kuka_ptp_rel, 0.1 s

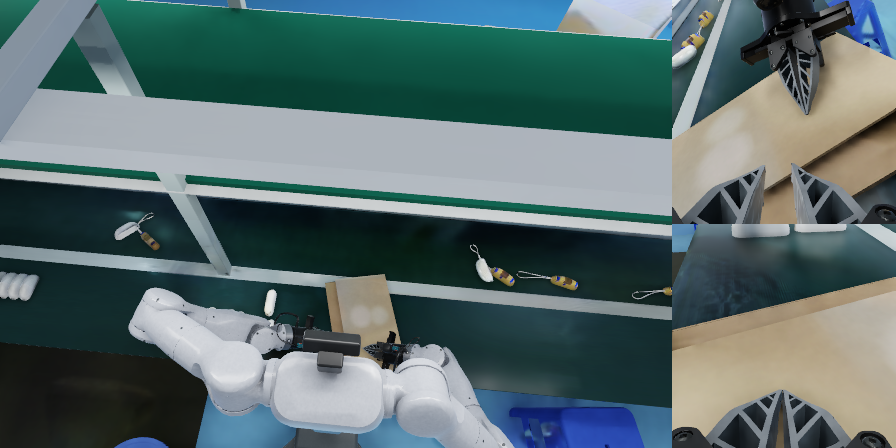R joints -123 -45 78 -99 7 -15 48, 191 -111 30, 19 85 -50, 98 -22 0, 0. L joints 22 -29 46 -118 -7 -10 13, 200 13 93, 18 -85 -49, -88 8 -46, 14. Camera -104 -5 1395, 50 2 -87, 9 -100 2

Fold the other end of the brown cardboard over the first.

R: PTP_REL {A1 -0.13, A2 0.11, A3 0.13, A4 -0.22, A5 0.09, A6 0.07, A7 0.00}
L: PTP_REL {A1 -0.53, A2 0.19, A3 0.35, A4 -0.12, A5 3.86, A6 0.84, A7 0.94}
L: GRIP(19.1)
